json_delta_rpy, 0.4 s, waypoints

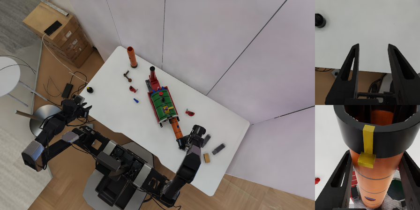R 330 -236 85, -3 36 -93, -75 60 26, 48. L 184 343 270, 67 5 -74, 7 -100 -1, 34. Camera 165 -159 1323, 22 14 -97, 53 -85 0

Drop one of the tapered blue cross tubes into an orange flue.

{"right": {"position": {"x": 8.5, "y": 10.5, "z": -0.2}, "rotation": {"roll": 0.0, "pitch": -0.1, "yaw": 0.2}, "grip": 0.03}, "left": {"position": {"x": 0.2, "y": -0.1, "z": 0.0}, "rotation": {"roll": 0.0, "pitch": 0.1, "yaw": 0.0}, "grip": 0.36}}
